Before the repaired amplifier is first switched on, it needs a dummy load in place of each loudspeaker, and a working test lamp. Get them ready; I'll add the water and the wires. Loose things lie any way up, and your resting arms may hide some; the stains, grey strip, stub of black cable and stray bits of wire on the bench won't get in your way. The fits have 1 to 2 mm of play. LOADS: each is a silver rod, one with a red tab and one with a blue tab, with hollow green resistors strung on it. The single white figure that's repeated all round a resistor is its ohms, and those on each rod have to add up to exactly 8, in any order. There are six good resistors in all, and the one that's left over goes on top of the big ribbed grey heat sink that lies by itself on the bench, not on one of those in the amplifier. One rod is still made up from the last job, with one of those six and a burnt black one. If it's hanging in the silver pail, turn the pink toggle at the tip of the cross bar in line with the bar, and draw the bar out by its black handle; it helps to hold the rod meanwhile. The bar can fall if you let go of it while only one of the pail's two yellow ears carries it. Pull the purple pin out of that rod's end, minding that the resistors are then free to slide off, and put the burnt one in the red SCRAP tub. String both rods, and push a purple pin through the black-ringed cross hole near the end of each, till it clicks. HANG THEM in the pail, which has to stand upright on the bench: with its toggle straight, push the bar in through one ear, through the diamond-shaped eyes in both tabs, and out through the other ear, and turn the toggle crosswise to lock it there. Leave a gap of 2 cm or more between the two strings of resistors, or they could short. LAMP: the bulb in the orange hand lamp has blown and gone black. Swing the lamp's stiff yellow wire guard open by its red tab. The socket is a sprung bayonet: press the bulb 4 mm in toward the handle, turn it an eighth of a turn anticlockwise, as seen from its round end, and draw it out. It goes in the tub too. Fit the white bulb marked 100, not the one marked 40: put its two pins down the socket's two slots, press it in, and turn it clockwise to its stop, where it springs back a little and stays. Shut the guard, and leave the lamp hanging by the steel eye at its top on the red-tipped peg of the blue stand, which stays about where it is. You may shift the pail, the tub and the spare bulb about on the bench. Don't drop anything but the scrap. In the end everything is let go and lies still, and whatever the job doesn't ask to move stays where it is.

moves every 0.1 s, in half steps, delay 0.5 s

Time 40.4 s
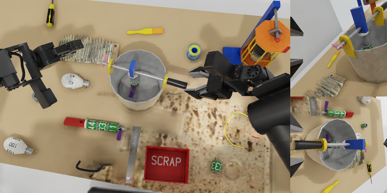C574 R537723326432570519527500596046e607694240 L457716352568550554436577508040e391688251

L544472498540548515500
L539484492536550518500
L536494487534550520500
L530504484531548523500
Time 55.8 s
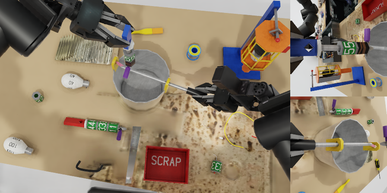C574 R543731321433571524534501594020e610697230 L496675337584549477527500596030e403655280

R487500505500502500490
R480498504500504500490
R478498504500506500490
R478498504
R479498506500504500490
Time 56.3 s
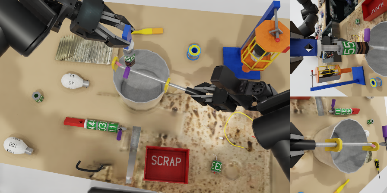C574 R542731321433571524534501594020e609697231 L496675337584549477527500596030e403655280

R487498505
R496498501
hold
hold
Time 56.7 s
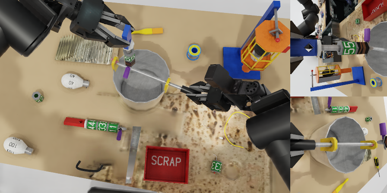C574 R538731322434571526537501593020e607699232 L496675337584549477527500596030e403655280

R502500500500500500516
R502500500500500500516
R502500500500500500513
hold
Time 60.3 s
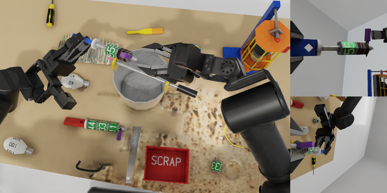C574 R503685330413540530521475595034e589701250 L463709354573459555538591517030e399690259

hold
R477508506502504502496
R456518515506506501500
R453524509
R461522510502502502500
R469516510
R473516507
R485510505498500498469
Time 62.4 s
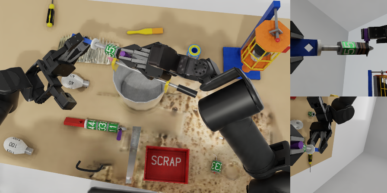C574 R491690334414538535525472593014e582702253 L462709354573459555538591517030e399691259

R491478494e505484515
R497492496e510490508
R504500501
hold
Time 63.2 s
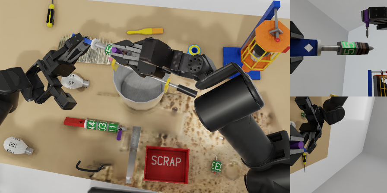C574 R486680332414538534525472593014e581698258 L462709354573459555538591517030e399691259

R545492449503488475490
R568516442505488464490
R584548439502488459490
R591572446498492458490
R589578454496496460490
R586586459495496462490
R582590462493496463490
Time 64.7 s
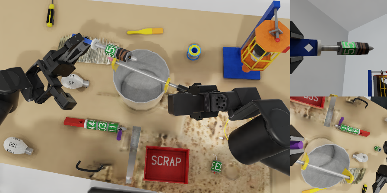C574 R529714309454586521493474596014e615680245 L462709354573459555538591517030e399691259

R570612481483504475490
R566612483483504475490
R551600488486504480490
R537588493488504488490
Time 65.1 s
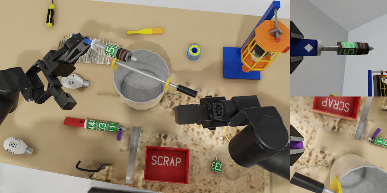C574 R544735305475596513489483598014e618679242 L462709354573459555538591517030e399691259

R518568497493502495490
R505552495e484528493
R499536494e488524492
R499528494
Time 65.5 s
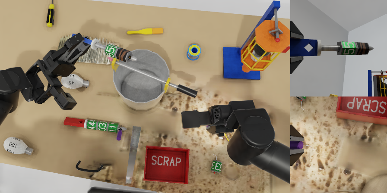C574 R558758302493600503491496599014e616682241 L462709354573459555538591517030e399691259

R498516498500500500518
R498506498500500500518
R498504498500500500514
R498502498500500500505
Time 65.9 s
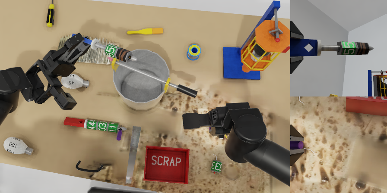C574 R562770301497600500491500600014e613686241 L462709354573459555538591517030e399691259

hold
hold
hold
hold
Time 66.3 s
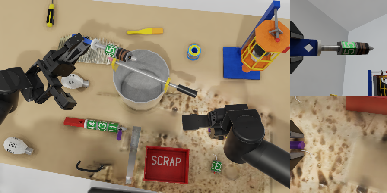C574 R562773301497600500492500600028e613687241 L462709354573459555538591517030e399691259

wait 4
R502470500
R502438500
R494414499507498503522
R484406491511494506522
R459400488519492515514
R440394493528492521500
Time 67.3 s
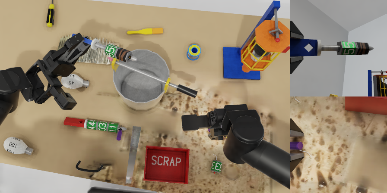C574 R562772300497600499492501600031e613687241 L462709354573459555538591517030e399691259

R427398500529490523500
R424402508527492525500e503508483
R423404523528494527500e494518489
R420408530528496529500
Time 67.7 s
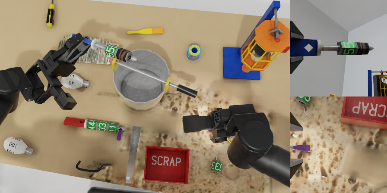C574 R559755299493600505489495599050e617682239 L462709354573459555538591517030e399691259

R419410536528496529500
R418412540528496527500
R417416546528498527500
R416418551528498529500
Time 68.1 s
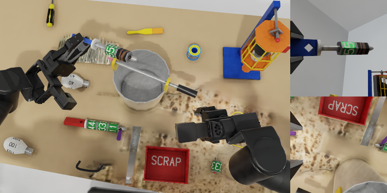C574 R546737299478595522486475596052e620680235 L462709354573459555538591517030e399691259

R418422559528500529500
R420430562526502528500
R430442558523502524500
R440450556520502521500e443534523
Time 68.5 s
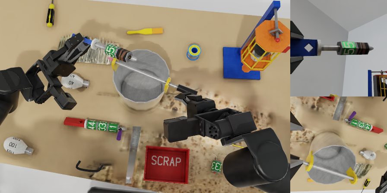C574 R526716308456580542492451587052e615686238 L462709354573459555538591517030e399691259

R456466547513502516500e454526517
R468480535508502511500
R487490519503502506500
R497496505
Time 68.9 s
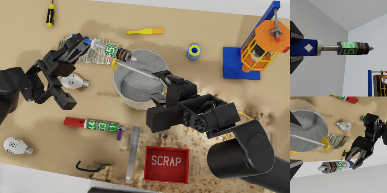C574 R509700320442559556504434575052e605694244 L462709354573459555538591517030e399691259

hold
hold
hold
hold
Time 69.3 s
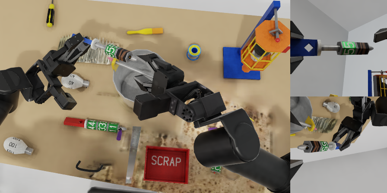C574 R500694328437548562512428568052e597698248 L462709354573459555538591517030e399691259

R487510515500498500500
R471520530500496500500
R470522532
R475518527
R476516525
R478516523
R479514520
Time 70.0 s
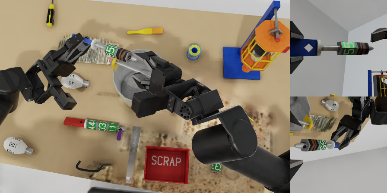C574 R498695331436547561512428568052e595699249 L462709354573459555538591517030e399691259

R481512520
R490506512502498498460
R497502505502500498460
R500500502500500500461
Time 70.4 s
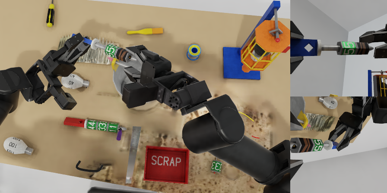C574 R493699336436547561512428568052e590699252 L462709354573459555538591517030e399691259

R500500502500500500474
R500500502500500500473
R500500502500500500473
hold
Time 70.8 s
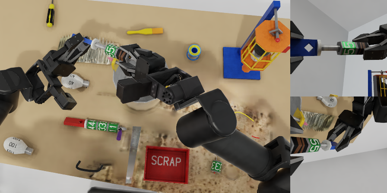C574 R490701339436547560511428568034e587699254 L462709354573459555538591517030e399691259

R526492489
R550484476
R563480469
R563480468
R563484466
R562490462499498496490
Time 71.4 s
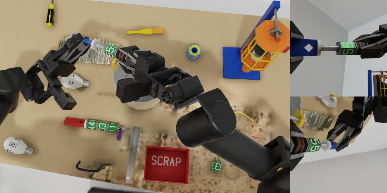C574 R491701339436547560511428568028e588699253 L462709354573459555538591517030e399691259

R546530440490488488490
R530564421482480481490
R520584411477478476490
R515590408474478472490e523490473
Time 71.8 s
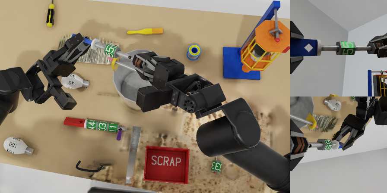C574 R503697332436547560511428568028e598698246 L462709354573459555538591517030e399691259

R513592408472478471490e515494481
R511592408472478473490
R507592409472478473490
R507592409470478471490
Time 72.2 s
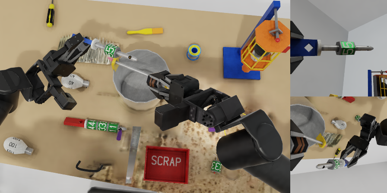C574 R511705319435559549497434575028e608694238 L462709354573459555538591517030e399691259

R505594411468478472490
R502594414468478472490
R499590419468480472490
R495586423468480473490e458532516
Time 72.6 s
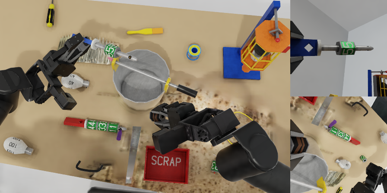C574 R513724299444579525472454584028e611693235 L462709354573459555538591517030e399691259

R495580452479488484490e466530502
R495576474488494492490
R502562489495498495490
R501548496
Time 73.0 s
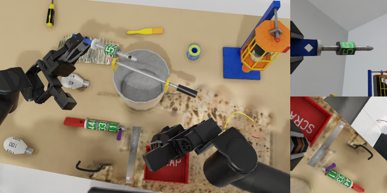C574 R515744281460592496452482586028e608694237 L462709354573459555538591517030e399691259

R502536500
R502526498
R500514498500500500514
R500506500500500500514
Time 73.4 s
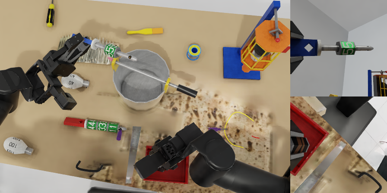C574 R514760272471594482444499583028e603699239 L462709354573459555538591517030e399691259

R500502500500500500512
hold
hold
hold
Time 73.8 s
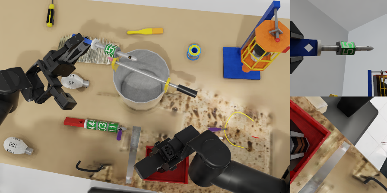C574 R514766272471594481444500583028e601700238 L462709354573459555538591517030e399691259

hold
R500468500 L517502474488504488490
R500436500 L535506448475508476490
R509426504506496499520 L554522420463512468490
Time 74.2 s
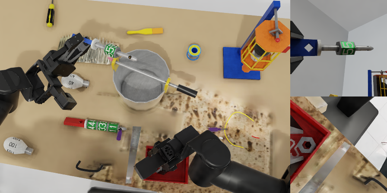C574 R514767272471594481444500583040e601701238 L462709354573459555538591517030e399691259

R521432504507492497520 L560528409456512464490
R541466500513484491513 L565534404452514462490
R553496502518480488500 L567538404450514465490
R564510494516478487500 L567538406451512467490
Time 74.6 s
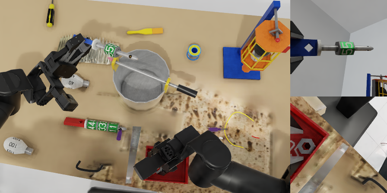C574 R514763271471594480444500583040e602700238 L464708351571457556544589512030e398691257

R564510494516476487500 L566538408449512467490
R578512495521470484500 L566538410447512469490
R588514493525466481500 L568538410447512469490
R604516490528462478500 L566540410445512470490e513528449
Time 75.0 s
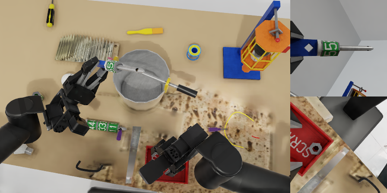C574 R519753271476596485437497578059e607695239 L476713335564458565567572481030e396696247

R610518489530458478500 L567542412445512470490e516528446
R606518488526462479500e545444438 L563540415445510470490
R595516488523466481500e535450440 L565542416446510472490
R571512486517476484500 L560540421452510475490
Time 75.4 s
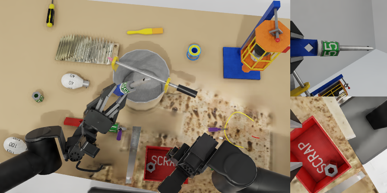C574 R534756270489599496422494562060e616687234 L489719318560469574579542454030e396700238

R553508490512484488500 L555536428457510478490
R523504492505492495500 L543530447468506484490
R509502496 L533522459477504488490
L518512476489502494490
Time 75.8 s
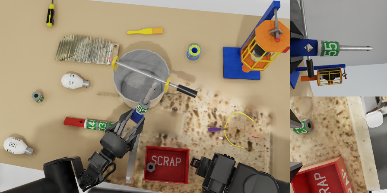C574 R555759269502598518406496535060e626675224 L502728302560487579580502440030e399705229

L506504489
L501500496
L501500496
L501500496
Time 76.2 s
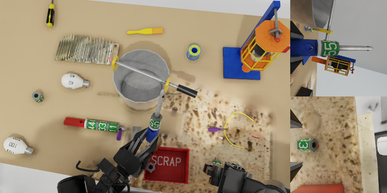C574 R564761268506597525403500525060e629670219 L512735290563500578575474440030e403709224

L501500496
L501500496
L501500496
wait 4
R503522506500502500490
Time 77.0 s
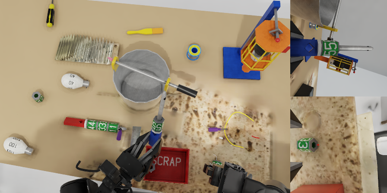C574 R564761268506597525403500525060e629670219 L513736288563502578575471440030e404710223

R504542511500504500490
R500546508498504500493
R499540506
R499536506
R501532506
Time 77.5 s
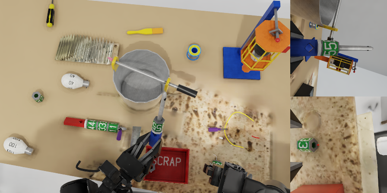C574 R564761268507596526403500525058e629670219 L513736288563502578574471440030e404710223

R498518502500500502460
R498506500500500500460
R498502498500500500462
R498502498500500500469
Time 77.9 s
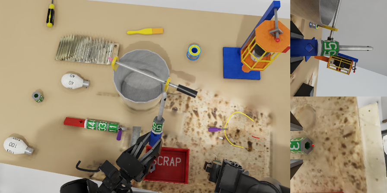C574 R565770270507597525404500527051e627674220 L513736288563502578574471440030e404710223

R498502498500500500469
R498502498498500500469
hold
hold
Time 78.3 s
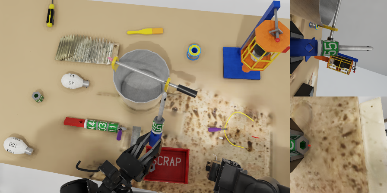C574 R565773271507596525404500528032e626676221 L513736288563502578574471440030e404710223

hold
hold
hold
hold
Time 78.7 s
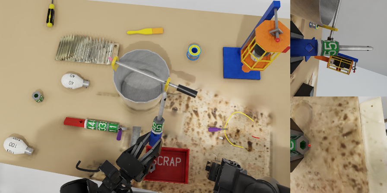C574 R565773271507596525404500528032e626676221 L513736288563502578574471440030e404710223

R498470500
R498438500500500502490 L500500498
R488412531517496503490 L500500498
R480404553525494501490 L500500500
R468400567531494502490
R464396576537494503490
R461396575538494505490
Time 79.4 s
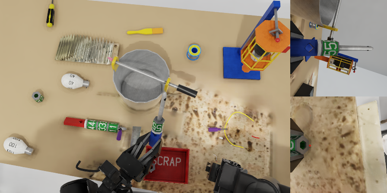C574 R565769270507597524404500528032e627675221 L513736288563501577574471440030e404710223

R461398575538492505490
R457396573537492503490
R454396570537492503490e489520518
R450394569538490505490e486524521
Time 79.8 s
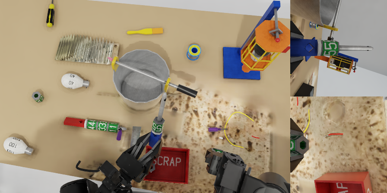C574 R560750281505591541403495524032e629670221 L513736288563502577574471440030e404709222

R449398565536490505490
R445398564538490505490
R443396562540490507490
R433400556540486507490
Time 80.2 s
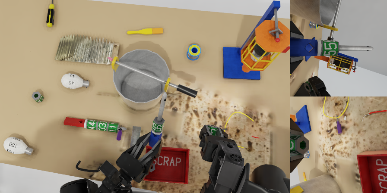C574 R552729296500577564402487516032e628670225 L513736288563502577574471440030e404709222

R427404553538484509490
R424424539532484510490
R423444525529484511490e461546528
R436480506518486509490e467544510
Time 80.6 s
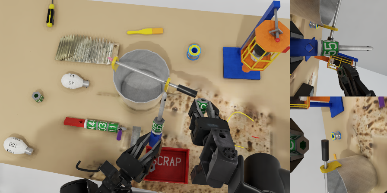C574 R543711308494560580402482506032e625674230 L513736288563502577574471440030e404709222

R454508493508490509490
R476510492501494504490
R491504498
hold
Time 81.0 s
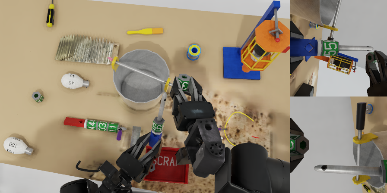C574 R529693318482536592403477490032e619679239 L513736288563502577574471440030e404709222

R500496502
hold
hold
hold
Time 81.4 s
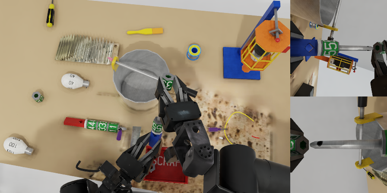C574 R518691318473527592406473480032e614686240 L513736288563502577574471440030e404709222

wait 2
R500506492
R499514486496498499490
R497522482494498499490
R497516486
R497520484
R497520484
R497522484
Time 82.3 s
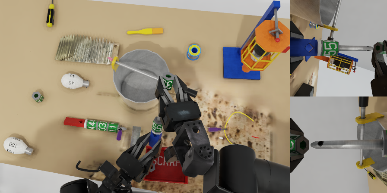C574 R518692318473527592406474480032e614686240 L513736288563502577574471440030e404709223

R497522484
R494532479
R493540473
R492548469
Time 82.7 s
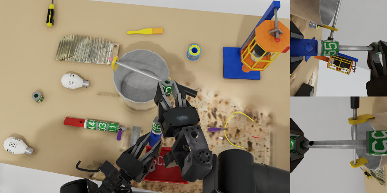C574 R518695315473528592406474480032e614687238 L513736288563502577574471440030e404709223

R492546469
R494536477
R495524483
R496512491498498500514
